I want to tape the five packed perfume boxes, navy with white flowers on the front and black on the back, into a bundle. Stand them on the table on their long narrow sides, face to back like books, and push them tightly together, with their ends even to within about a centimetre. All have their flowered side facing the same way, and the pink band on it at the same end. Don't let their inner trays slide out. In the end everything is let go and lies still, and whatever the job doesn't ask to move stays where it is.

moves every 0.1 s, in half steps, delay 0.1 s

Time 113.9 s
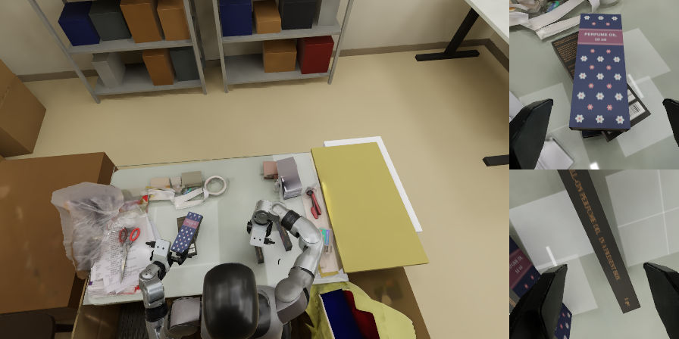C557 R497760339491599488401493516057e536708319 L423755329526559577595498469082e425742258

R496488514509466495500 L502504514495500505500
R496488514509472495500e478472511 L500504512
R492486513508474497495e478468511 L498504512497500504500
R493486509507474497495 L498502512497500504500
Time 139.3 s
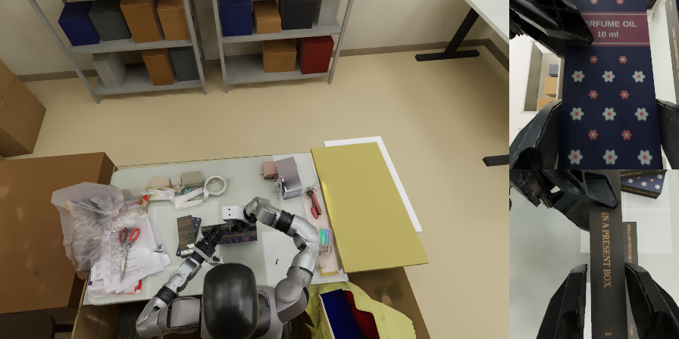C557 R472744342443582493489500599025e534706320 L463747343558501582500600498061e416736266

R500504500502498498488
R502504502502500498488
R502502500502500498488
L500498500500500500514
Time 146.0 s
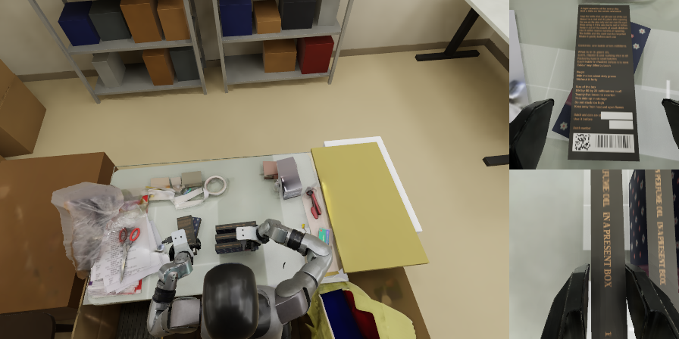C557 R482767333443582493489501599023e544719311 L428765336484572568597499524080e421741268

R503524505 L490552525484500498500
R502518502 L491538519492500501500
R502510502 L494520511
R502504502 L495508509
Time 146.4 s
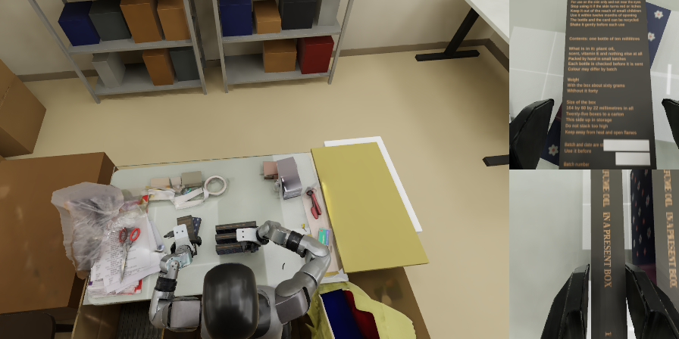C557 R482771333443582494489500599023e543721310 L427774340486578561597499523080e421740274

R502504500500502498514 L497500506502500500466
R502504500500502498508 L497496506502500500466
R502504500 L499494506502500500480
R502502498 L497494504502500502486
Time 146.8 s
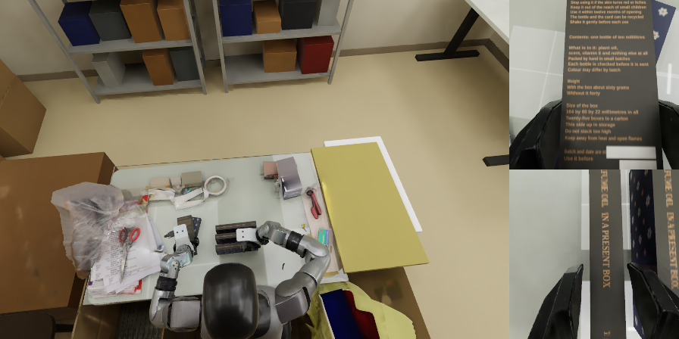C557 R482771333443582494490500599032e543721310 L427775341486578561597499523061e422740274

L499494504502500502486
L499496504502500500486
L499496504
R504478501 L510476501502512498490
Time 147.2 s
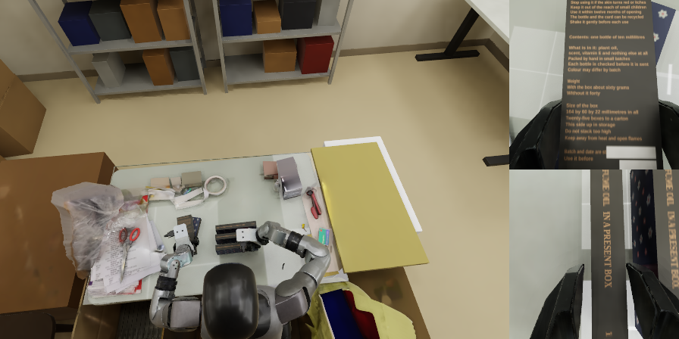C557 R482771333443582494490500600031e543720310 L427775341486578561597500523061e421740274

R504456501 L518454499502522498490
R502440502507500505500 L531448494501536492490
R498440502515498508500 L540456492502542488490
R493454505527496508500 L542468490500542486490
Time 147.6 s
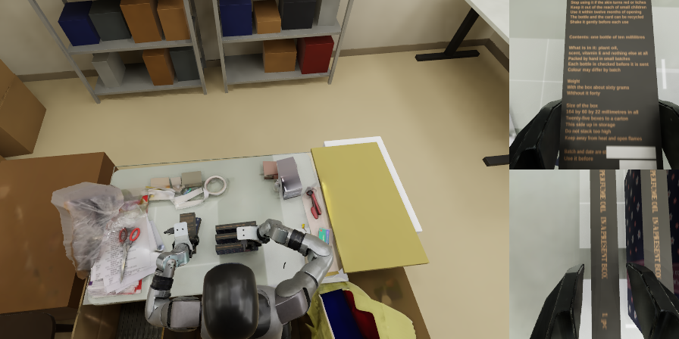C557 R483765334443582497490497599031e545718310 L429768341495577563600499509061e418737275

R491466507535494509500 L542472492500540486490
R491478509543494508505 L537476493500536486490
R490482511547494509505 L533476495500534488490
R488480510549492509505 L529478498499532492490
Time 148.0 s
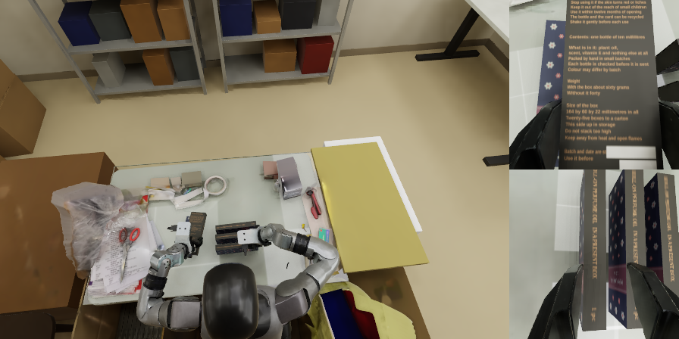C557 R482760334439579512488476596034e549716308 L436764339517577562598491484061e414733275

R490482511549492509500 L524480500499532494490
R490478511549492507500 L524482500499532496490
R489478508549492507500 L522484501498532498490
R489474508549492507505e509512481 L523482505500534500490
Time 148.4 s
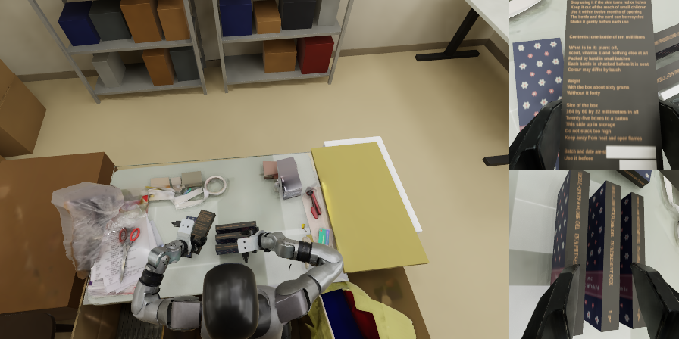C557 R481757336435569531486449585037e551717304 L442759340532575557592488464061e412728278

R491474509547492507505 L525480508502536502490
R491470509549494507505 L527478512503536505490
R489468508549492507500 L526476516505538507490
R491470507549492507500 L524478516505540507490
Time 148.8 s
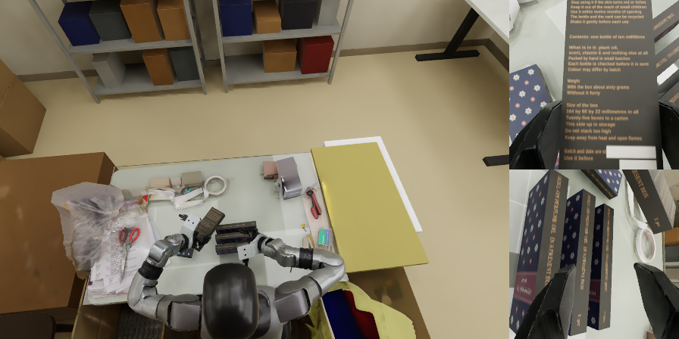C557 R479753337431555547486427567043e553719302 L447755341544575549581491442061e410723283

R491472505549492509500 L522480515503540507490
R492472503547492511506 L522480515501540504490
R492474503547492511506 L520480513502540502490
R491476505547490511506 L517484511498538502490
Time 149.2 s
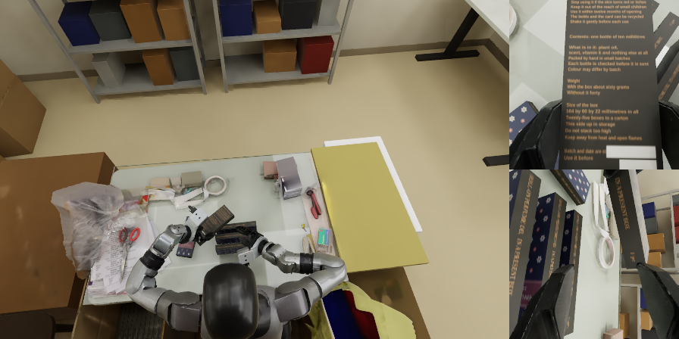C557 R478748339426536557489410543048e553720300 L453750344554575538563495422061e411717289

R492480503545488513500 L515484508496540501490
R488482500544486515505 L515484510496540501490
R488484498542484514500 L515484508496540501490
R492490497527488508500 L507490507496524501490
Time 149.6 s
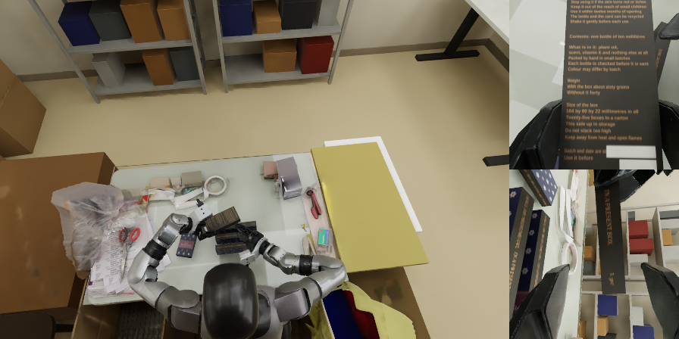C557 R477744340421513560495401516054e553722299 L457747344561577521540493409061e412713295

R497498495512494502500 L497496506498508502490
R497500495 L495498505
R497500495 L497492508
R499500496 L497492508
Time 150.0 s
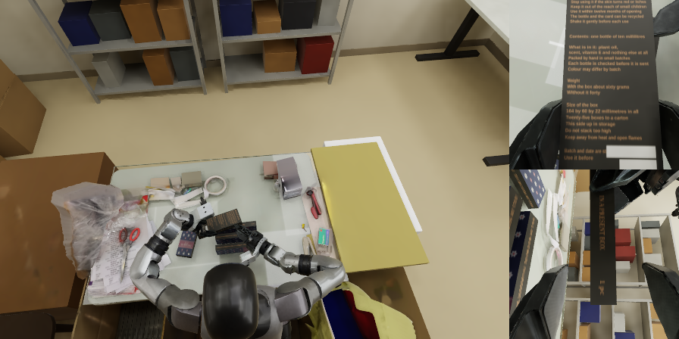C557 R476743340419507558497400507055e553722299 L457747344561578514533491406061e414711297

L499492508
L499492508
L499492506
L501494504
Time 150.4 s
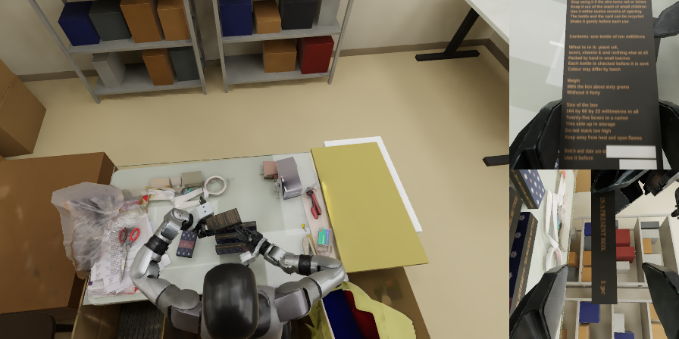C557 R476743340419507558497400507055e553722299 L457747345561578515534492406061e414711297

hold
hold
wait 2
R489498508502500500495
R475496517502498500495
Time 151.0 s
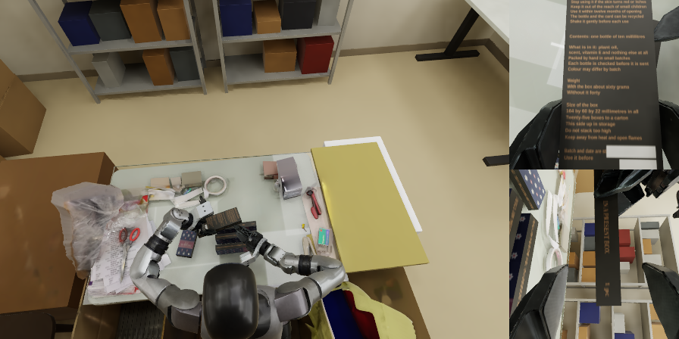C557 R476743340418506557497400507054e552723299 L457746345561577515534492406061e414711298

R466500527502500498491
R463504533500502498494
R469506530498502498493
R480506527
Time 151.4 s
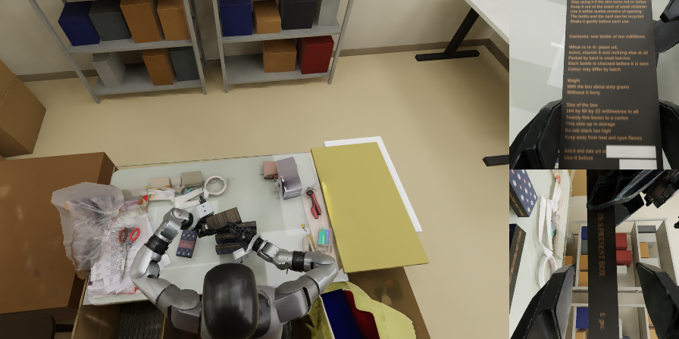C557 R469743343418505556498400505045e548725303 L457746345561577515534492406061e414711298

R489506517498502498494
R490502511
R495500505498500500471
R497500506500500500473
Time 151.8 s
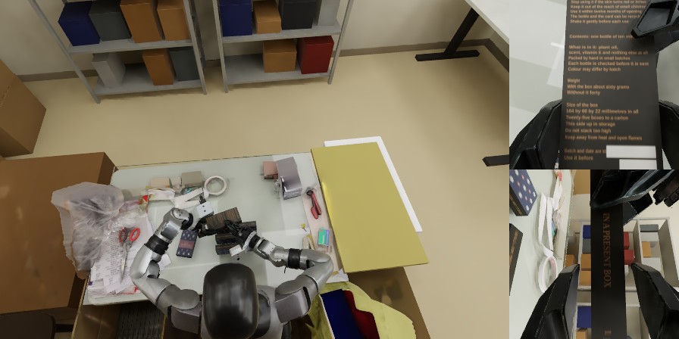C557 R467743345418506557497400506032e545726305 L457746345561577515534492406061e414711298

R499500504500500500485
R499498504500500500488
R499498504500502502488
R499498504500502502488
